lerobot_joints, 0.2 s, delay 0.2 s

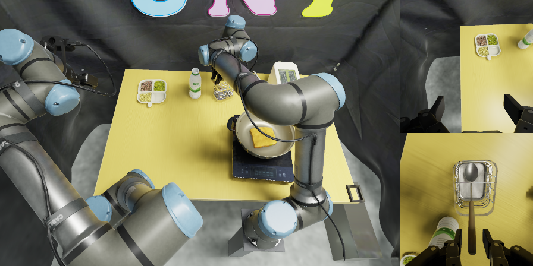R joints -68 -123 -74 -74 103 84, 681 -114 149, -9 18 -98, -89 -46 0, 35. L joints -45 -55 -109 -86 72 42, 376 367 418, 48 -1 -88, -1 -100 0, 88. Camera -177 -27 1035, 52 -1 -85, 2 -100 3
{"right_j1.pos": -68.2, "right_j2.pos": -122.9, "right_j3.pos": -73.8, "right_j4.pos": -73.8, "right_j5.pos": 102.9, "right_j6.pos": 84.0, "right_grip.pos": 40, "left_j1.pos": -45.3, "left_j2.pos": -54.5, "left_j3.pos": -109.5, "left_j4.pos": -85.8, "left_j5.pos": 71.6, "left_j6.pos": 41.6, "left_grip.pos": 100}

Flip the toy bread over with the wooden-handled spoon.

{"right_j1.pos": -68.3, "right_j2.pos": -122.4, "right_j3.pos": -72.5, "right_j4.pos": -75.6, "right_j5.pos": 102.9, "right_j6.pos": 83.8, "right_grip.pos": 48, "left_j1.pos": -45.3, "left_j2.pos": -54.5, "left_j3.pos": -109.5, "left_j4.pos": -85.8, "left_j5.pos": 71.6, "left_j6.pos": 41.6, "left_grip.pos": 100}
